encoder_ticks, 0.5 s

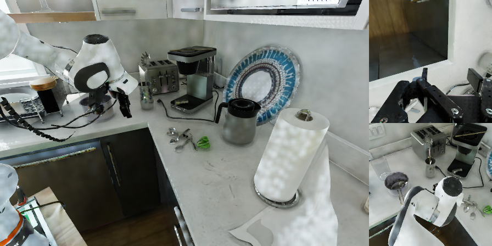R joints 42 -19 -32 -143 5 149 38, 516 115 152, 32 27 -91, 49 77 41, 70. Camera 147 -557 527, 63 57 -53, 66 -75 -1
2520,1834,1683,417,2109,3744,2484,70

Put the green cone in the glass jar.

2517,1961,1592,547,2156,3645,2346,70
